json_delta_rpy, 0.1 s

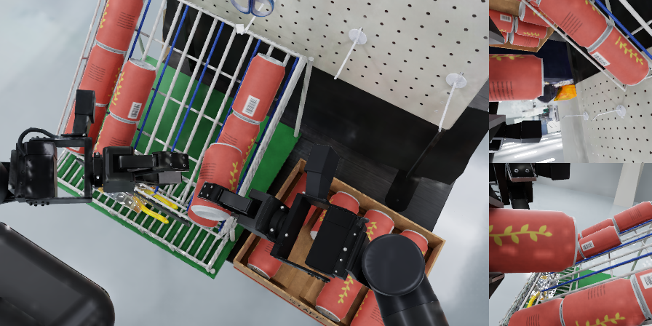R 366 8 325, 0 90 -43, 21 -42 -88, 63. L 374 79 344, 60 -76 -23, 2 -28 96, 71. Camera 140 -177 1111, 35 21 -91, 51 -86 0

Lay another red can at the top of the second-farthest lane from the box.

{"right": {"grip": 0.21}, "left": {"position": {"x": 4.5, "y": -6.0, "z": -3.3}, "rotation": {"roll": 0.5, "pitch": 0.5, "yaw": 0.1}, "grip": 0.82}}
